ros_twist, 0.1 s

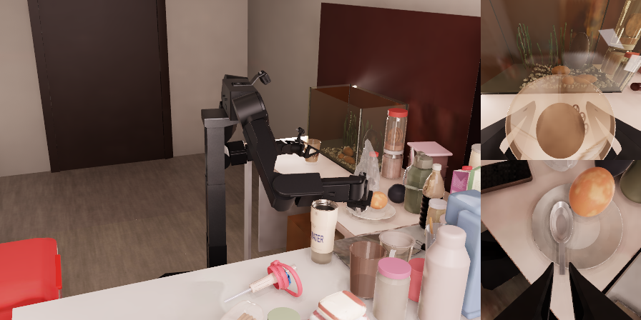R 521 -351 54, 29 48 -83, 85 -52 0, 24. L 534 301 79, 98 15 -16, 15 -99 1, 82. Base. Camera -205 -2019 896, 15 93 -34, 99 -16 0

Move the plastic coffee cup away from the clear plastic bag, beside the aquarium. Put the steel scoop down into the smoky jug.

right_twist: {linear: {x: 0.000, y: 0.000, z: 0.000}, angular: {x: 0.00, y: 0.00, z: 0.00}}
right_gripper: {position: 0.024}
left_twist: {linear: {x: 0.001, y: 0.008, z: -0.031}, angular: {x: 0.00, y: 0.00, z: 0.00}}
left_gripper: {position: 0.077}
cmd_vel: {linear: {x: 0.000, y: 0.000}, angular: {z: 0.00}}
